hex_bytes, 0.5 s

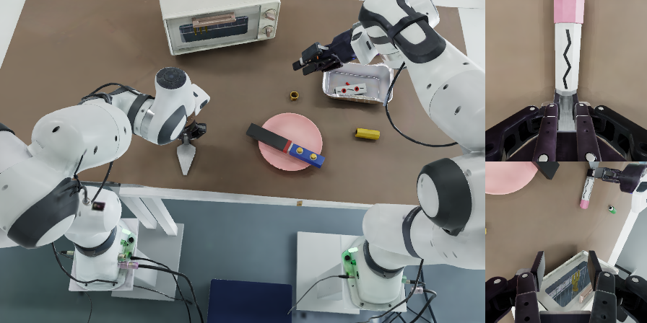R 179 894 649, -74 67 -1, -65 -73 -21, 49. L -153 1105 531, -1 100 2, 100 1 3, 17. Camera 1111, 2 92 38, 100 -2 0

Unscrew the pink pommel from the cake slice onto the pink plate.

8308A68B780080080071980680A748800803817FFF
